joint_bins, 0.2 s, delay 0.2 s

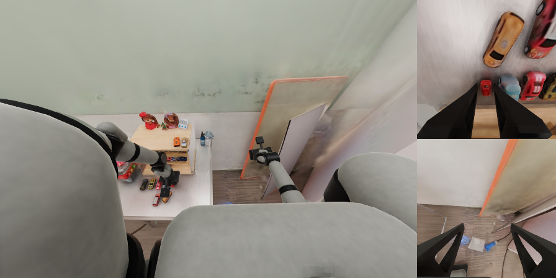R joints 7 15 1 -97 0 41 0, 580 -292 64, 72 -15 -68, 0 -98 22, 89. L joints -58 32 -108 -59 -63 -28 -11, 389 268 17, 0 0 -100, 2 100 0, 31. Torso joints 650. Base. Camera 67 61 693, 72 -1 -69, -2 -100 0

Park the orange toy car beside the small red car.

128 128 128 128 128 128 128 253 119 135 125 118 129 127 128 87 128 128 128 128
